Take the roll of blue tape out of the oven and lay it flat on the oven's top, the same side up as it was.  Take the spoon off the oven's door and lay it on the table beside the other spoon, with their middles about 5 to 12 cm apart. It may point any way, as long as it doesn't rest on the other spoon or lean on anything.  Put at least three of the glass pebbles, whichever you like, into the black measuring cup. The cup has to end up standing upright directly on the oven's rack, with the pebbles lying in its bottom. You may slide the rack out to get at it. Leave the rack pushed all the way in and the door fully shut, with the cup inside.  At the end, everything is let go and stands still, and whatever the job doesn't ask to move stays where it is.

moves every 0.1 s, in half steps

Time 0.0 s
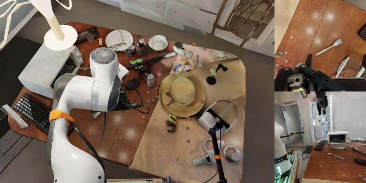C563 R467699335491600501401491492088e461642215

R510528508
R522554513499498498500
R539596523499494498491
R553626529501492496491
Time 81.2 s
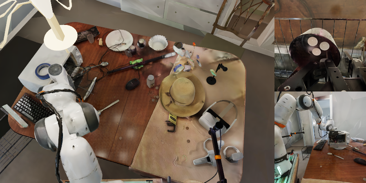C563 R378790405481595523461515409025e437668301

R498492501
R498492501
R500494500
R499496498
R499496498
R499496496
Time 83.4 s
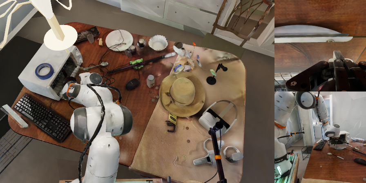C563 R401800395454587516463497407000e467670305

R467510525506498500500
R460508527506498498500
R456512528
R454516531
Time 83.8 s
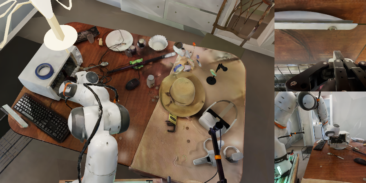C563 R395799397453586517465499406000e463671306

R439514537
R426514542
R415510547
R405508550
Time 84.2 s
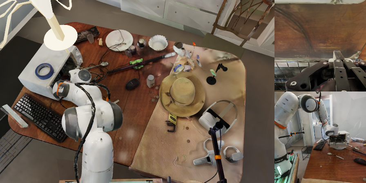C563 R384798402453587518464500407000e457674309

R413508546
R420510544
R441514536
R461518531
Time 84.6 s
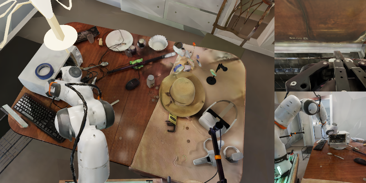C563 R372797406453586518464500407000e449678310

R472520526
R477520523
R478520520
R476520519
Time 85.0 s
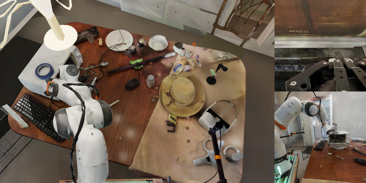C563 R369797408453586518464500407000e447680311

R477520516
R477520516
R483520515
R487520512
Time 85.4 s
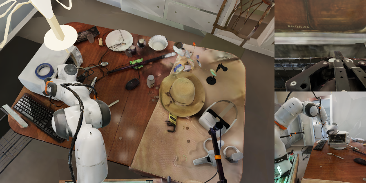C563 R366797409453586518464499407000e445681312

R488520511
R488520511
R488520511
R488520511
R488520511
R488520511
R488520511
R488520511
R516512500
R545502488
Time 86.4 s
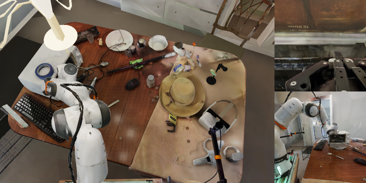C563 R366797409453587517464499407000e445681312

R591490491
R632474490
R649466525
R650466554
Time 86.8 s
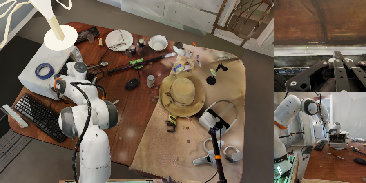C563 R381795412454587519462500408000e453678311

R638470578
R626474595501494502500
R614486611502492501500
R607500625502492499500
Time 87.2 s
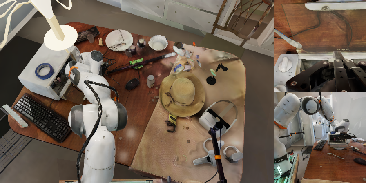C563 R406787426454587518461499408000e462679312

R579516614513476486514
R553528600524460475506
R527534586533448467509
R513534579535444460500
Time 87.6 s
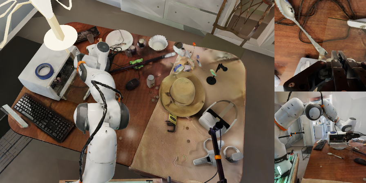C563 R417787440462590521477513403010e462689316

R508532577536442457511
R512530576536440457506
R513532575536440455510
R515534575538440455505
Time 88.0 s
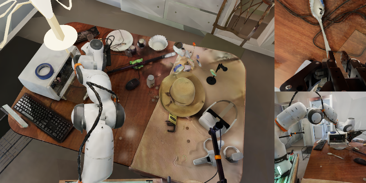C563 R420790449475593528509531405021e457696319

R512542571533446460508
R505548567531452467500
R500556556521468478500
R496560547515480488500
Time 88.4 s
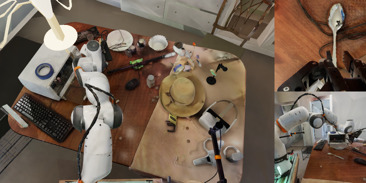C563 R422794455483593534531538413027e454704321

R493552537511488493500
R491542529509490496500
R491528521507492496500
R490518517505492497500
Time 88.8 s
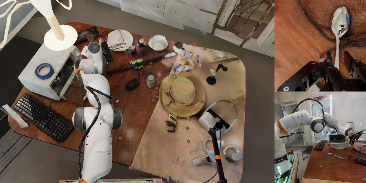C563 R422799459483592536533540414027e453712322

R491512513505492495500
R490510509505492495500
R489512505503492495500
R490514503503492495500
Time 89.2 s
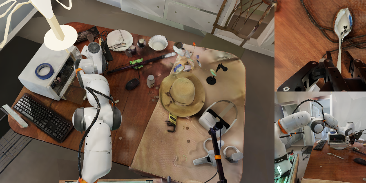C563 R422799460484591537534540415027e452714322

R490512501501494498500
R494510500
R496504501
hold
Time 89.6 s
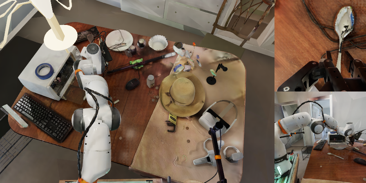C563 R421801460484592537537540416027e451715322

hold
hold
hold
hold
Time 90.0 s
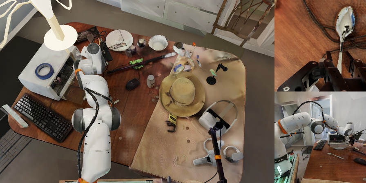C563 R421801460484591537537541416027e451715322

hold
R499504498
R499508498
R499514498500498500500
R499520498
R498524499502496501500
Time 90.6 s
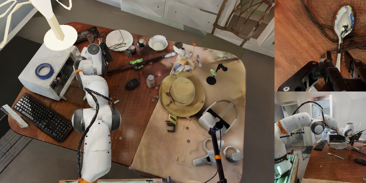C563 R421803460484592537537540416027e451716322

R498524501
R499524502
R499524502505496503500
R497520505505498503500
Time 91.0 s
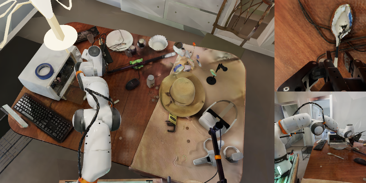C563 R421807459483591537539540417027e451718322

R497518505505498503500
R497516505505498503500
R498514507505500503500
R498512507505500503500
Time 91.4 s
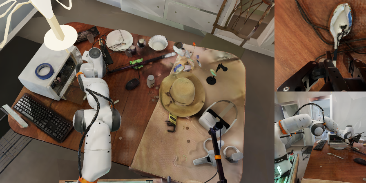C563 R421809459483591537539541418027e451720322

R498510507505500505500
R498508507505500503500
R498506507
R498502507
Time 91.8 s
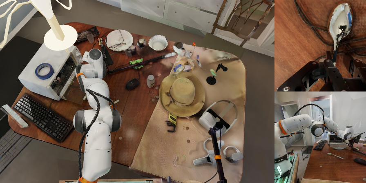C563 R421811459483591538539542418027e451721322

R498500507
R497500505
R497500505
R497500503503500503473
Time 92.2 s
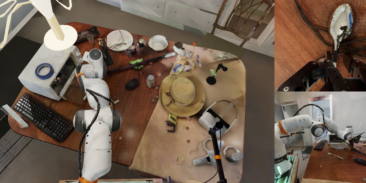C563 R421811460482590539539543418026e451721322

R497500503501500504473
R498500501501500502476
R502500499501500502486
R502500499500500500492
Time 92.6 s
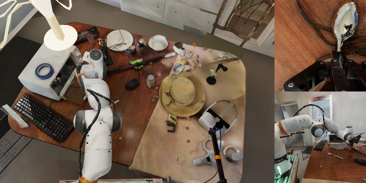C563 R420811460481590540538544419008e451722322

R502500499500500500492
R501500498500500500492
hold
hold
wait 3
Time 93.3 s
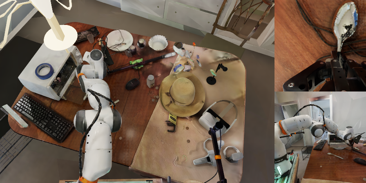C563 R420811460481590540538544419008e451722322

hold
hold
hold
hold
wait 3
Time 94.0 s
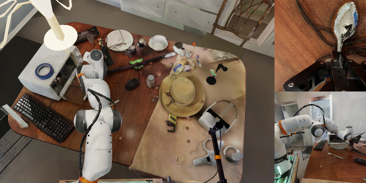C563 R420811460481590540538545419008e452721322

hold
hold
hold
hold
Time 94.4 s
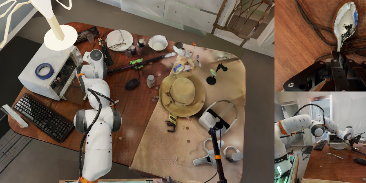C563 R420811460481590540539544419008e452720322

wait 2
R507476504
R514454507
R529420499498500499492
R540394485495498497492
R546412438492494492492
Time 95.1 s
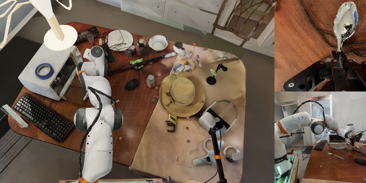C563 R425802460482590540539544419008e454713322

R537440426490494492492
R538468378486492487492
R540486345486490485492
R549492318483488482492
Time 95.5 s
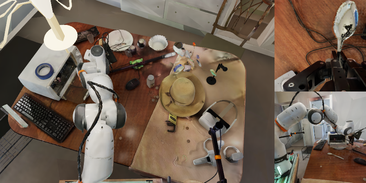C563 R430796450485592536544538419008e459696319

R557500291480488480492
R560510271477488477492
R560518263475488477492
R558518264477490477492
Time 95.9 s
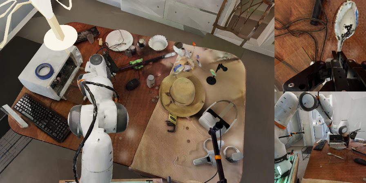C563 R439797419494597523554522419008e462673308

R550522311485492483492
R544524360492494486492
R526538425500498492492
R512554476505502497492
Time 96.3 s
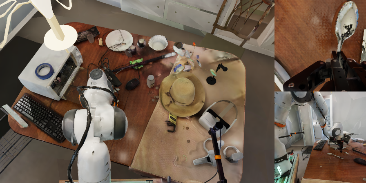C563 R446805394501599515560511421008e462664301

R501546510508504500492
R493536529508506500492
R490524540508506500492
R489518544508504500492
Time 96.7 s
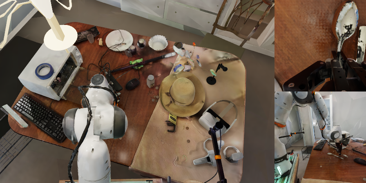C563 R446811391501599514560511421008e462666302

R489512546509504502492
R490510548509504502492
R492506550509504502492
R492504550508504500492
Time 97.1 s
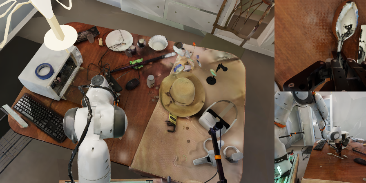C563 R446812391501599514560511421008e462666303

R492502550508504500516
R492500550508506500516
R492500550509506502515
R492500550509506502506
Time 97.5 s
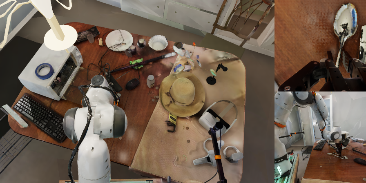C563 R446812392501599515559512420024e461667303

R493500545506504500500
R495500536
R496500526
R499500513
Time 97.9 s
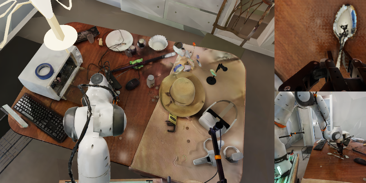C563 R445812397501598518558514420024e461669305

hold
R503498497
R503496495
R503496495
R500496494
R500496494
R500496494
R500496494
R500496494
R500496494
R500496494
R500496494
R501496496
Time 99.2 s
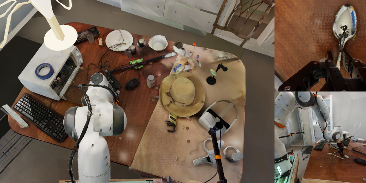C563 R445813397501598518558514420024e461669305

R501496496
R501496496
R499498498
hold
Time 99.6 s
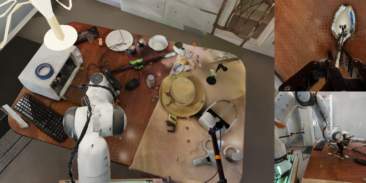C563 R445812397502598517558513420024e461669305

hold
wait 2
R498468499
R497436497
R483422484497512513500
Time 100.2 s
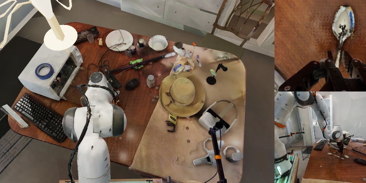C563 R445808397501598517558513419024e461667303

R472422472494524526500
R460446457490536540493
R454470450486544549493
R449490447486548555491
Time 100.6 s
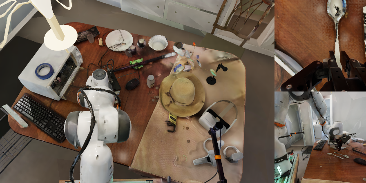C563 R438800392486598513537518409017e467661297

R446500450486550557500
R445504455487550559493
R442504461489552559500
R442508468490554558492
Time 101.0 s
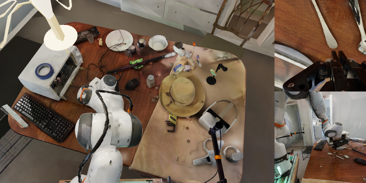C563 R429799382461592511506514401009e477661294

R443510472492554558500
R442512476493556560493
R444514482491556560500
R445526494495546551500
